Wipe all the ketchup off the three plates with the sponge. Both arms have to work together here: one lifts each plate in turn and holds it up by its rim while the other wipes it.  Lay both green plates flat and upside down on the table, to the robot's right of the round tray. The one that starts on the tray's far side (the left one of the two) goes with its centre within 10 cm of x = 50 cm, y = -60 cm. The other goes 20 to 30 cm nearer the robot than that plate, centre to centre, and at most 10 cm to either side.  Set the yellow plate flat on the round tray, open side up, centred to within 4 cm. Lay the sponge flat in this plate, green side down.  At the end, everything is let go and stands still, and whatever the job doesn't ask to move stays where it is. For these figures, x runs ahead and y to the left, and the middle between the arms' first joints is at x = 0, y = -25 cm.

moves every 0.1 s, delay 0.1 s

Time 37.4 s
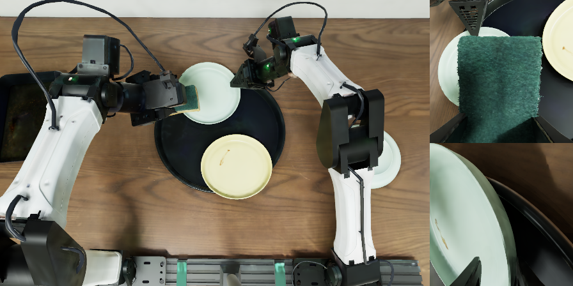C571 R511694356431572504571566526027 L474656324559574533517529406042

R499514494496501500500
R500511494496501500500
R500511494496501500500
R500511494496500500500
R500510495497500500500
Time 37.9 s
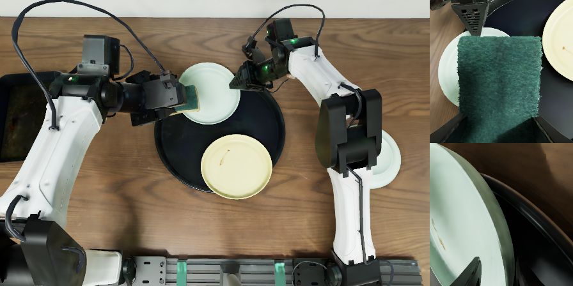C571 R510695355431573503571566525027 L474656324559574533517529406042

R500508495
R499505497
hold
hold
hold
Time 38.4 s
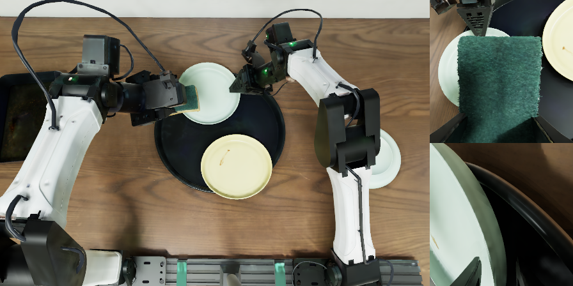C571 R510698354431573501571566523027 L474656324559574533517529406042

hold
R500499500500500501473
R500499500500500501473
R500499500500500500493
R501500500500500500493
R501499501500500500493
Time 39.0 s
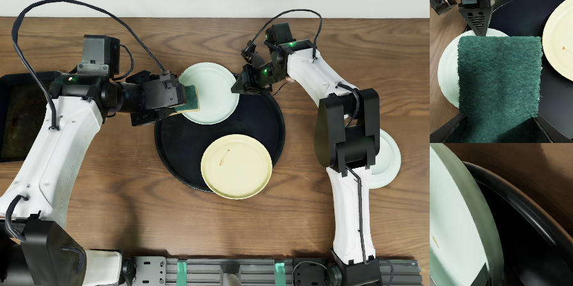C571 R510698354431572501570567523008 L474656324559574533517529406042

R502489501 L505498505501505502490
R503478501 L509496511501510505490
R505465501502501500493 L512495518502515507490
R506453504505501500493 L515497522504518508490
R509444496508503498493 L516500520504518508490
R511433492513505496493 L515500518504517508490
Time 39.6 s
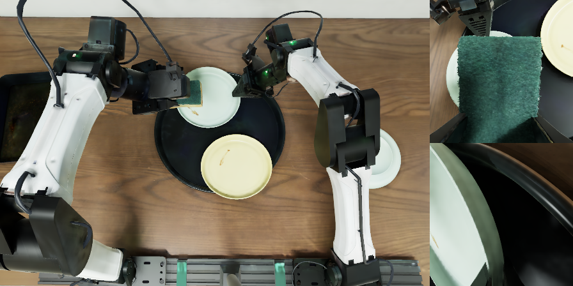C571 R511696350432574496572567518008 L478654329558577524501529404042

R513431488515506495493 L513501517504515507490
R511446493511505495493 L509502513503510506490
R511462492508505495493 L512506510502507504490
R511474489506505494493 L515509508501505503490
R511474487506505494493 L517510508500504503490
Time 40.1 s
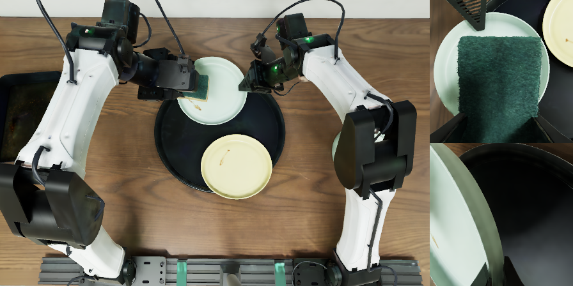C571 R515681345436576506575562521008 L481653333557580520488532406042

R509468491508504495493 L516510509500502502490
R507466494509504496493 L513509509
R506469496508503497493 L511507508
R505474496507503497493 L510508507499500502490
R505476496507503497493 L510508507
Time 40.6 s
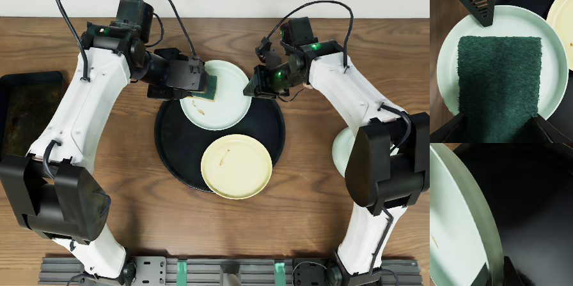C571 R517677341440579511579557520008 L485655334557580519485533407042

R505476495507503497493 L510508507
R505473495507503497493 L510507507
R505474498507502498493 L508506507
R504477500506502499493 L507506506
R503480501505501499493 L505505506
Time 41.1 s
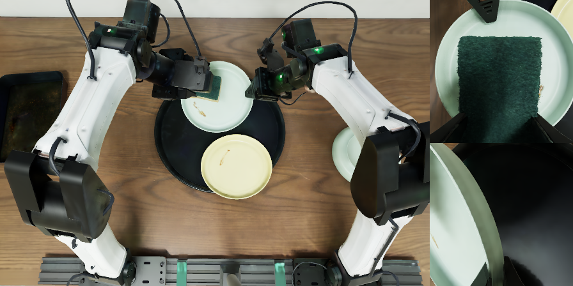C571 R518675339442580513581555520008 L487656335557580519485532407042

R503482501505501499493 L505505506
R503481501505501499493 L505504505
R503481501505501499493 L505504505
R502483501505501499493 L504504503
R502489500503501500493 L502503502
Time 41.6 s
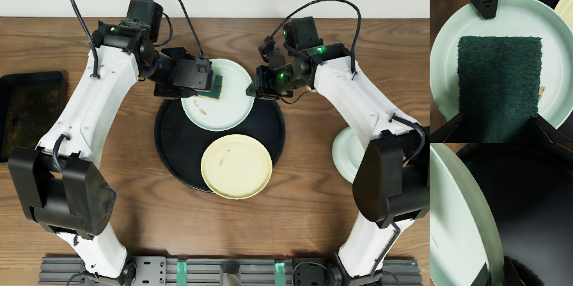C571 R518672339442580516581554521008 L488657336556581518485532407042

R501496500 L501501502
R501502499
R501503500
R500503500
hold
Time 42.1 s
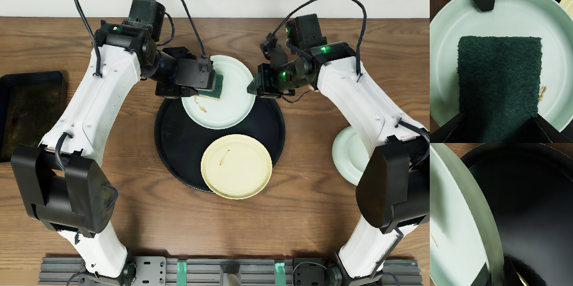C571 R519670339442580518581554521008 L488657336556581518485532406042

hold
L508509490503501499490
L515518481505501498490
L518526465503501498490
L512523469506500498490
L504522480510498497490
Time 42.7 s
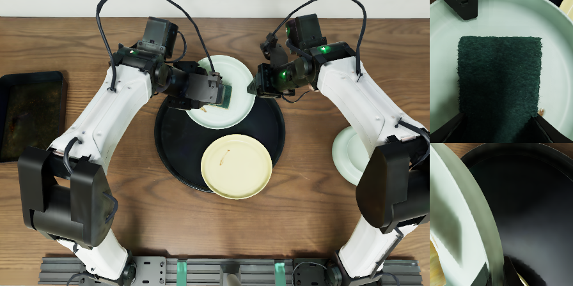C571 R519670339442580518581554521008 L495666333558578523483539410042

L497522484509497498490
L493524481507497499490
R498499500 L488516490503498501490
R497497500 L483512499498498503490
R496497500 L479507513493499504490
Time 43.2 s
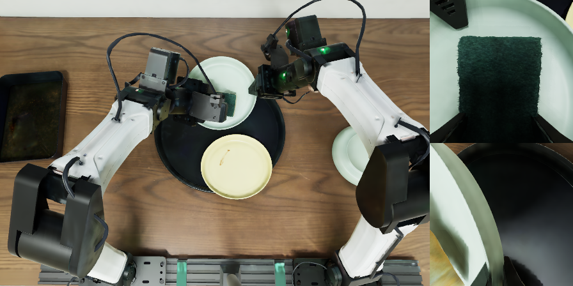C571 R520671339445581519583552521008 L497671331562570535487554417042

R496496500 L477504526490500505490
R497497500 L482502533487500505490
R497497499 L488501534484500506490
R497497499 L490503520482501507490
R497498499 L490504507482501506490
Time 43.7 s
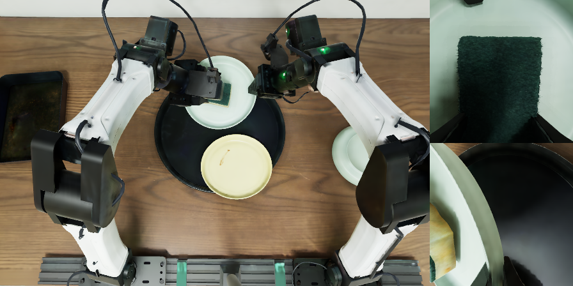C571 R519671339444581519582553521008 L494670339558580513484527405042

R497498499 L492505495487501505490
R498498501 L495507489490500504490
R500499502 L499512481497500502490
R501499503 L501515477502499501490
R500498503 L503517469509499500490
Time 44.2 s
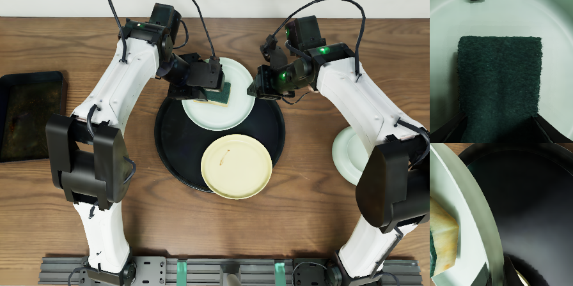C571 R519672338443581516582554519008 L494671338557582508483521404042

R499493503 L504514465514499499490
R498491503503500501493 L497508475515499499490
R498491503 L489506486515498499490
R498492503 L483503503512498500490
R499493500 L478501513509498501490
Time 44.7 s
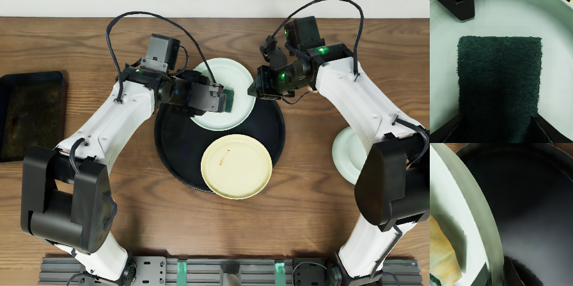C571 R519672339444581517582553521008 L496671334561574529485546413042

R499495498 L482501517504498502490
R500497496 L485501520502498503490
R500498495 L492496512498498504490
R500498495 L498492501494499505490
R500499496 L497481493489499505490
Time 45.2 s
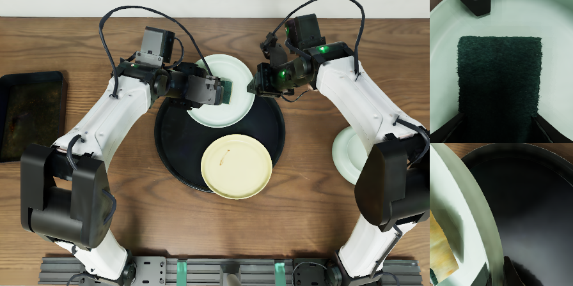C571 R518670340442579518581554521008 L494668338562573530486548413042

R502502498 L495472491487500505490
R505507501500501496493 L483475491491500503490
R507512502499501495493 L471480494496501501490
R507513502499501495493 L461485493498501501490
R507512502499501495493 L468486497
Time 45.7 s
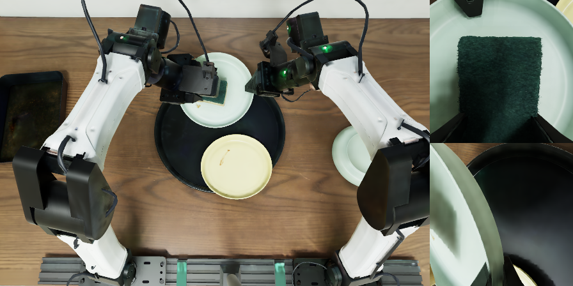C571 R517667339439577518579557522008 L487660334556581517485530406042

R506511502499501495493 L469487499503502498490
R504510501499501497493 L466488497503503497490
R502509501 L462488497503503497490
R501508501 L468488499504503497490
R500508500 L475490499504504497490
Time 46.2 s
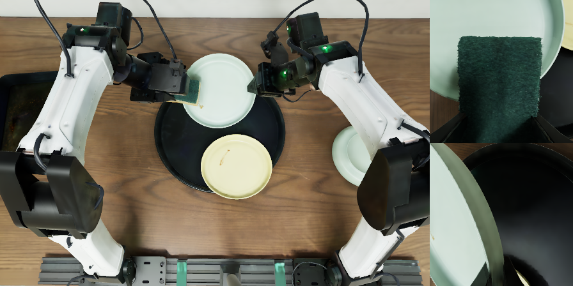C571 R519668339442580519581554522008 L473658333555582517486529405042

R500507500 L479492498503504497490
R499504500 L479494499503503497490
R500503499 L481497499502502498490
R500502499 L485498498501502498490
R500502499 L488498498501502497490
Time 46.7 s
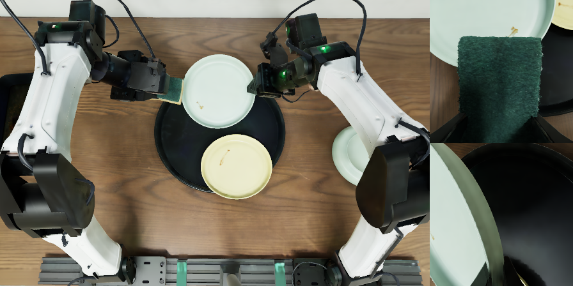C571 R519670339443580518582554521008 L465656333555581518484531406042

L489498499501502497490
L489498499500502497490
L490497498500501497490
L490497498501501497490
L493497498501501497490
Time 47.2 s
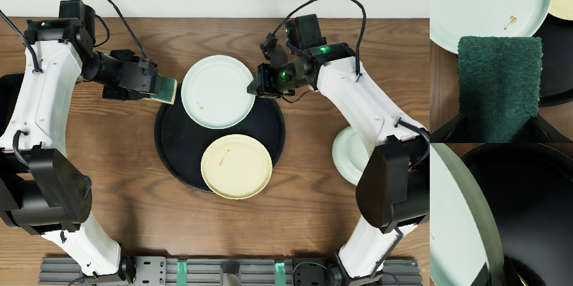C571 R519670339443580518582554521008 L461657334555581518484532407042

L495497498501501497490
L498497498
L498497498
L498498498
L498498498
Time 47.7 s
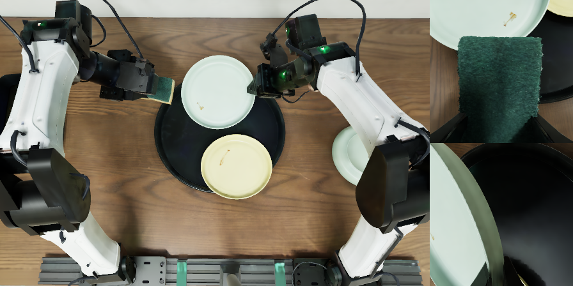C571 R519670339443580518582554521008 L460656334556581518483533407042

L498498498
L500499498
hold
hold
hold
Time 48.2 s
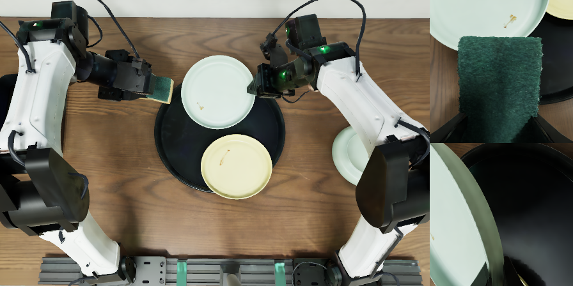C571 R519670339443580518582554521008 L459656334558580518483533407042

hold
L514504497500496499490
L529507496500493498490
L540508490498490497490
L536498487498491498490
L534495487499489498490
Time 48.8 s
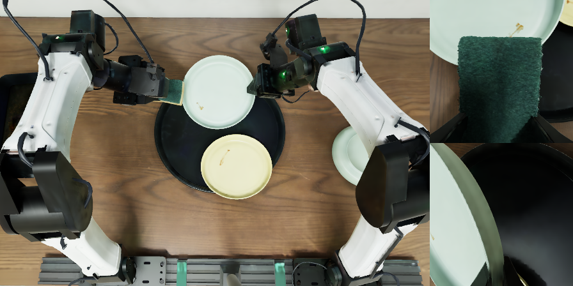C571 R519670339442580518581554521008 L467661334559578522488535407042

L535499490500487498490
L541504488498486498490
L531503488496488499490
L528504489496487499490
L530504492499486499490
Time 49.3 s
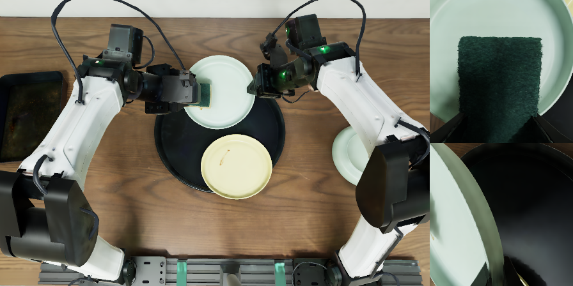C571 R519670339442580518581554521008 L482662332560575528499536407042

L537505490500485499490
L527503490498487499490
L515512494502487500490
L507521499508488501490
L503525495509490503490
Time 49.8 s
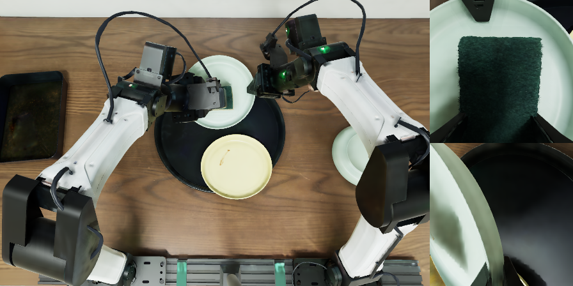C571 R519670339442580518581554521008 L495667331559571538510540409042

L499525491508492504490
R499497500 L492514498505494504490
R498493500 L487507506502495504490
R497492500 L482502518497496504490
R497492500 L479499529493497503490
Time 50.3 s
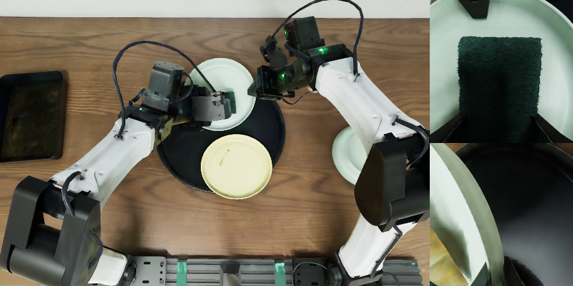C571 R519672339444581517582553520008 L496672330558567545513547413042

R498492500 L483498536488498502490
R498493499 L489498537485500502490
R498493498 L494499522483501501490
R498493499 L495500510483502500490
R498493499 L499501498487502500490
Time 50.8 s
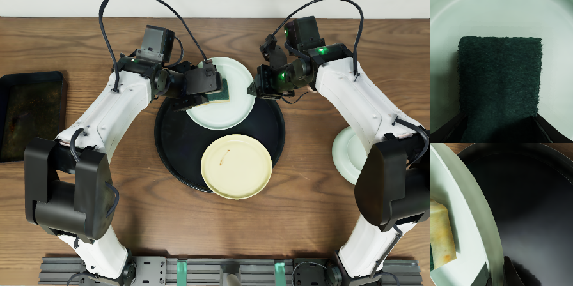C571 R519672339443580517582553521008 L492671338558577524513521403042

R499494501 L503503493490502500490
R501494502 L507507486498501501490
R501494503 L510510482505500501490
R501494503 L510512478513498502490
R499493502 L511511472516496505490
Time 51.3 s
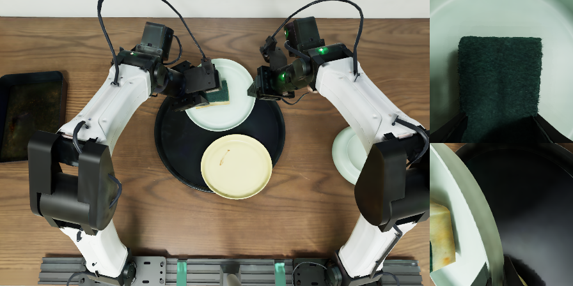C571 R519672338444581516583553520008 L493672336561575524512522403042

R498493502 L504507481517495506490
R497492502 L496506491517494506490
R497493501 L486504508514493506490
R497496500 L481502517511493507490
R498497499 L483501522507494507490
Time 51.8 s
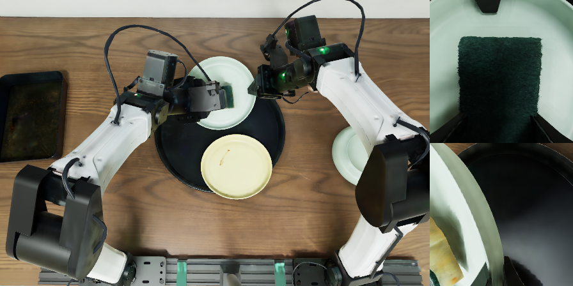C571 R519671340444581519582552521008 L496671334561567542514543411042

R498498497 L486501525505495507490
R497499497 L491494518501495507490
R497500497 L496489508497496506490
R498500497 L496479498492497505490
R500502500 L495470495489498503490
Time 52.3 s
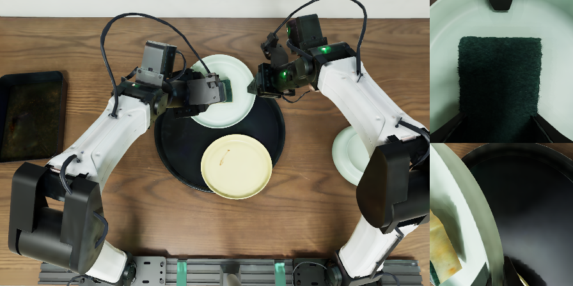C571 R518669339441579518581555521008 L494668335558571540513540409042

R503505503501500497493 L483470495493499501490
R507510505501502494493 L473474497498499499490
R508514504500502493493 L470481499
R508514504500502493493 L468479499504501499490
R508513504500502494493 L466475498506502500490
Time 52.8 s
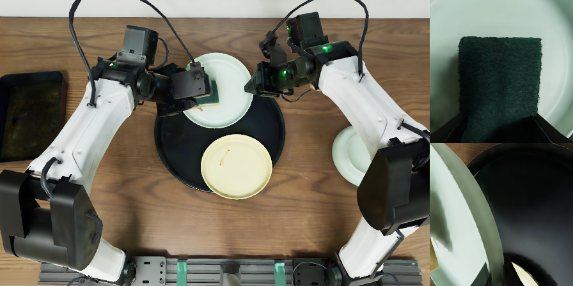C571 R516667338438577517578558523008 L484663331557577528515524404042

R509512504500502495493 L466475500507502500490
R512512506499503495493 L459479503509501503490
R511511504499503496493 L459482504509501503490
R503508500 L466482502509502502490
R498507498 L481481502509503501490
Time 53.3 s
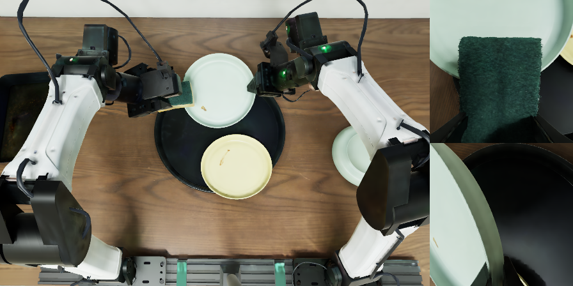C571 R519669339444580520582552522008 L468661330556578528516523404042

R497506497497499501493 L486482502508503500490
R497505497 L487483501507503500490
R497501498 L484484502507502500490
R497498498 L486486502506502501490
R497498498 L490487502505502501490
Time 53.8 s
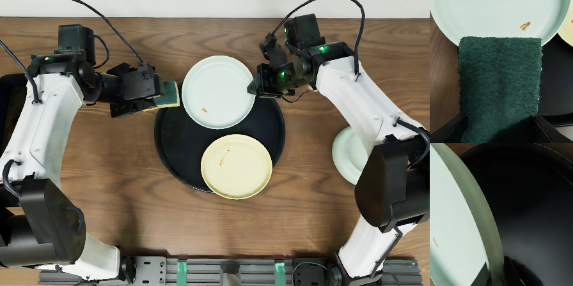C571 R519671339444581518582552521008 L461659329557577529515525404042

R497498498 L492488503505502501490
R498498499 L492490503505501501490
R498498499 L491492503504501501490
R498498500 L491493502503501500490
L493493503503501500490
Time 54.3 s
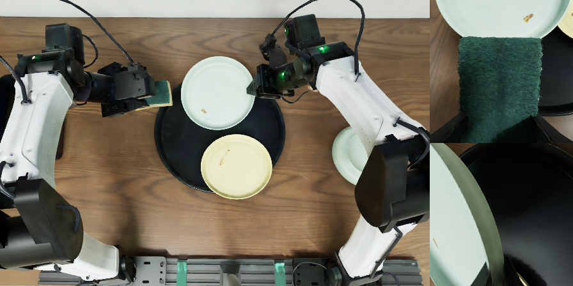C571 R518670339443580517582554521008 L458657329557576530514527405042

L497495503503501500490
L499496503
L500497503
L500497503
L500497503
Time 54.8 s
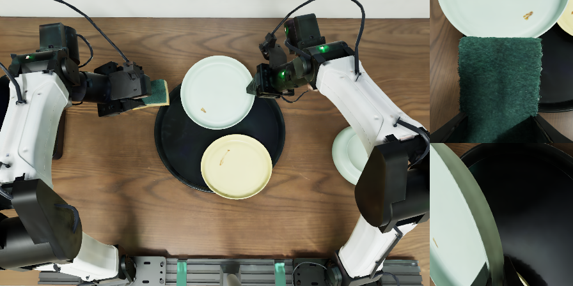C571 R518670339443580517582554521008 L457657329558576531514528405042

L500497503
L500498502
hold
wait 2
L515503500501498500490
L529506499501495500490
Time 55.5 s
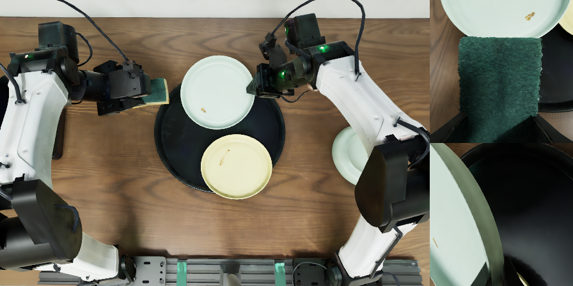C571 R518670339443580517582554521008 L457656330557575533514531406042

L537510491498494499490
L541509485496492499490
L539507487497489499490
L536507487496489499490
L535510487495488499490
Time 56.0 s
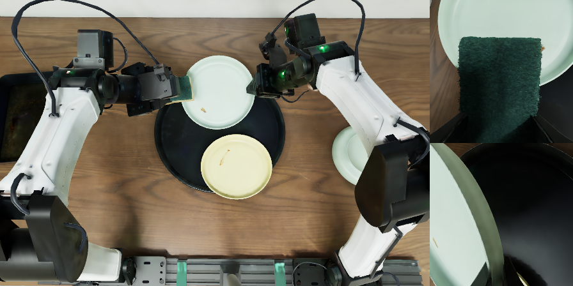C571 R518670339443580517582554521008 L473659332558572538517535408042

L535511489496487500490
L533511488496487500490
L532511489497487501490
L531512491498486501490
L526511492499487501490
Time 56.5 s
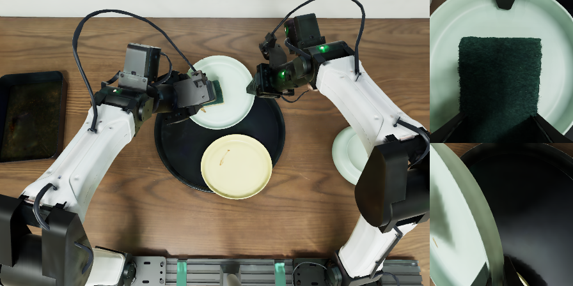C571 R518670339443580517582554521008 L492663330557570543526535410042

L514519493502488502490
L502527496505488504490
L495532493506490506490
L493531490507491506490
L487520496504493506490
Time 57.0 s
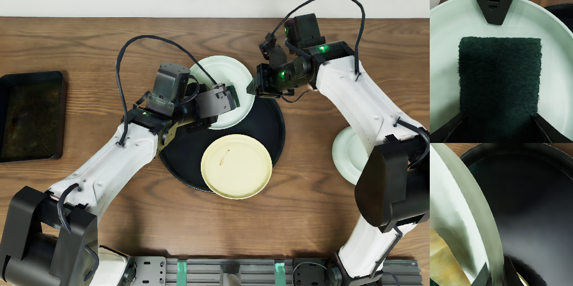C571 R519671339444581517583552521008 L499670330554564555532544416042

R498497499 L480514502500493506490
R497494499501499503493 L475508512495495504490
R497494500501499503493 L473505521492496503490
R497495499 L477504528486498501490
R497495498 L484505528483500499490
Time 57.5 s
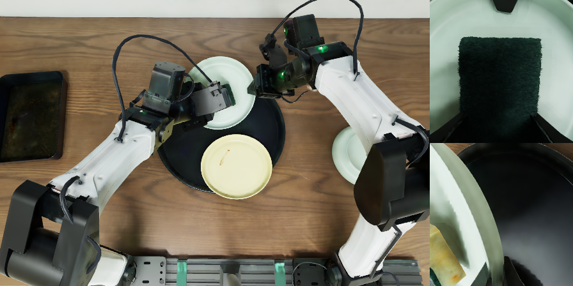C571 R519671340445581518583552521008 L495671333554568550533538414042

R497495497 L492508509484501498490
R497495498 L498510490487502498490
R498496498 L507513475499499502490
R499496499 L516516466510497505490
R498496499 L507513472515495508490
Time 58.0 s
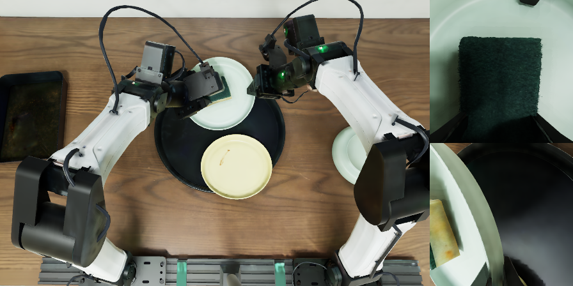C571 R519671339444581517582552521008 L494671336557570543534528410042

R497496499 L497511480514494510490
R498496500 L484511501505494508490
R499497499 L477510513496495506490
R500497499 L480509519487498503490
R501499499 L482510525482500500490
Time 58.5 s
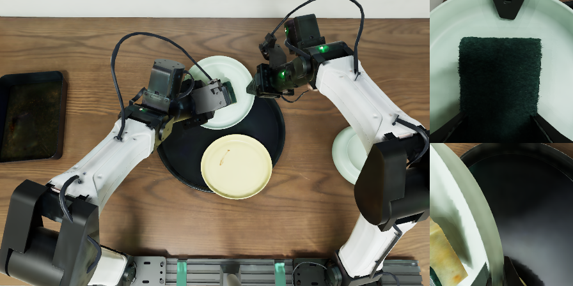C571 R518671340442580517581554521008 L495669334555568549533536413042

R502499498 L489513508483500499490
R501499497 L494514491486500500490
R501499497 L503517476499498504490
R501498500 L510519469510495507490
R500497501 L500515478516493510490
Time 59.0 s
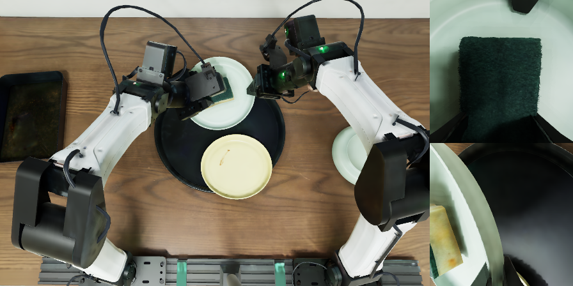C571 R519672339444581516582553521008 L496671334558568544533530410042

R498495501 L490511488516492512490
R499496502 L479509511509491510490
R499498501 L475507524504492509490
L481500518498494508490
L485493511495495506490
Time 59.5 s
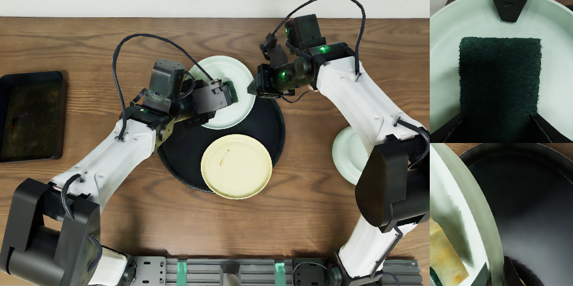C571 R519670339443580518582553521008 L497669334556564553533541415042

L489483499491497503490
R502503501 L492474492488498501490
R504506503500502497493 L480474491491499499490
R506509505501502495493 L471474492496500498490
R507509505501502494493 L469477494
